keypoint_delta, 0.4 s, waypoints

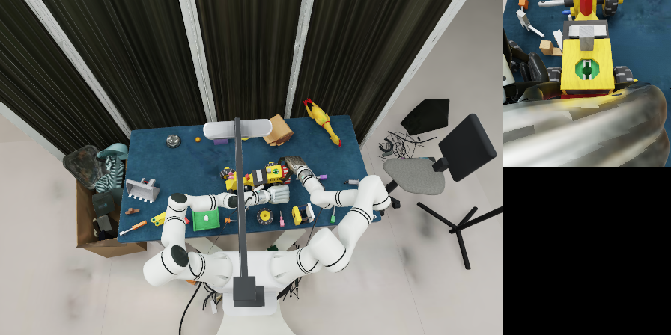R 132 1237 606, -66 75 -7, -10 0 99, 60, tips -8 80 134, -19 132 151, -18 82 83, -33 77 73, -53 77 67. L 116 1316 517, -3 97 26, 99 0 11, 24, tips -5 94 135, 14 115 159, 19 77 104, 39 77 99, 54 76 80. Camera 1356, 0 89 45, 100 0 0

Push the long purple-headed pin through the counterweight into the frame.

R507511501490493543499494452t500500500i500500500 L500500500477500498524500503t500499501i500499500r500500500
